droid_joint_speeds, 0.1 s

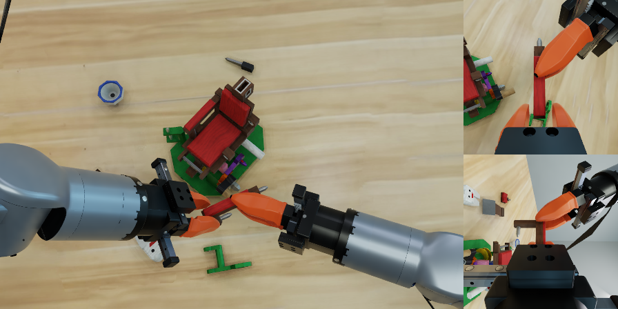R joints 54 92 -25 -54 11 -88, 233 -17 244, 42 88 -22, 17 16 97, 14. L joints -47 99 -88 48 -22 14, 222 27 242, 3 -61 -79, -93 -31 20, 24. Camera 138 1 756, 30 -2 -95, -8 -100 0

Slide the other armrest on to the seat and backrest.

[0.00, 0.00, 0.00, 0.00, 0.00, 0.00, 1.00, -0.01, 0.01, 0.01, -0.02, 0.01, -0.01, 0.77]
